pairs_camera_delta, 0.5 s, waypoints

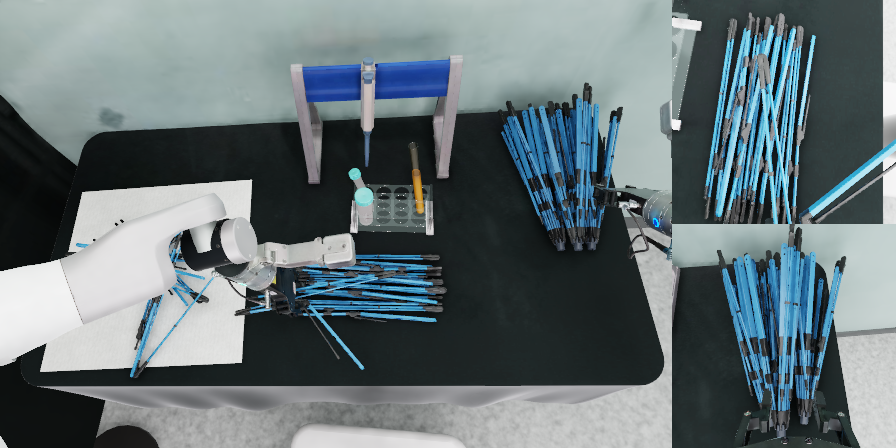R 459 -53 749, 11 -25 96, 99 5 -10, 40. L -67 127 809, 36 38 85, 9 89 -44, 31. Camera 876, -9 -42 -90

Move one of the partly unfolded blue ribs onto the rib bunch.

R: rotation rx=-0.1 ry=+0.0 rz=+0.0 grip=-1 | L: position x=+75 y=+0 z=+19 rotation rx=+0.2 ry=+3.1 rz=+6.1 grip=-31
